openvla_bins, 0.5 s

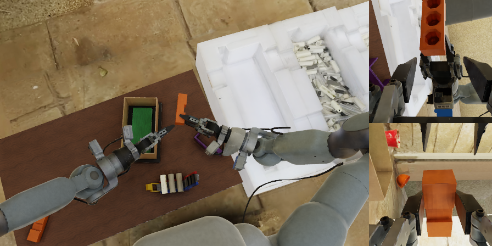R -7 -16 1141, -93 -37 1, 8 -22 -97, 34. L -47 19 1114, 79 -50 35, 28 -23 -93, 56. Camera 1447, 0 -30 -95

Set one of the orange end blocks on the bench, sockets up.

127 131 122 131 112 133 0 123 118 129 135 137 119 140
